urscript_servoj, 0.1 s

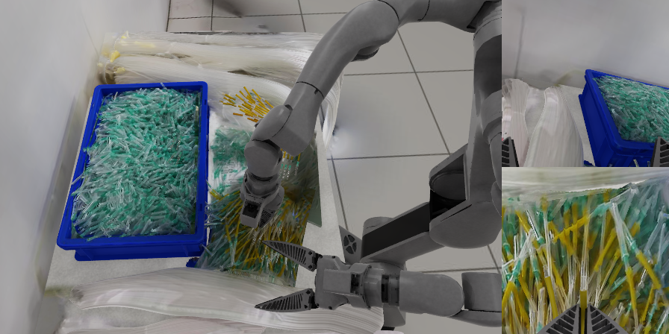R joints 26 25 -112 -51 74 -70 34, 423 186 117, 2 1 -100, 100 -9 2, 3. L joints 133 1 -43 -159 -56 34 -4, 369 368 253, 94 0 -35, 11 -94 31, 119. Camera 328 649 1068, 14 -55 -83, -97 -25 0
servoj([0.4609, 0.4408, -1.9621, -0.8964, 1.2982, -1.2199, 0.5904]) # right
rq_move(248) # right
servoj([2.3214, 0.0206, -0.7577, -2.7746, -0.9750, 0.5909, -0.0694]) # left
rq_move(2) # left

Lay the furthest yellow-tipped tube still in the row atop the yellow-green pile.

servoj([0.2697, 0.4430, -1.7663, -0.8564, 0.8775, -1.3309, 0.7270]) # right
rq_move(255) # right
